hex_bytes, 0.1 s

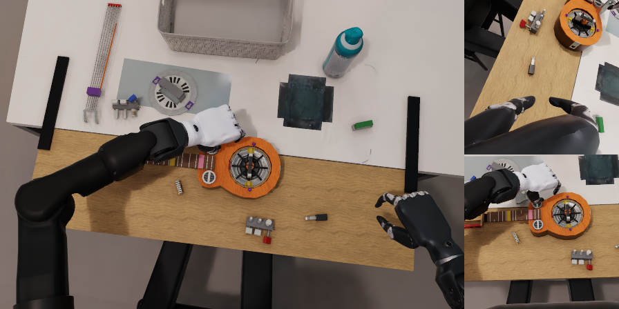R 310 865 55, -51 85 13, -18 -26 95, 18, tips -16 97 167, -16 141 177, -33 104 137, -39 104 115, -53 104 115. L -11 933 217, 14 93 -34, 94 -2 33, 35, tips 42 105 149, 42 166 146, 50 116 106, 63 116 91, 86 113 82. Camera 1038, 0 98 20, 100 0 0

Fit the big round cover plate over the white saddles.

800800800800800800ACD8008008008008008008008008008008008008008008008A37C17BA7D284877F546800800800800800800800800800800800800800800800
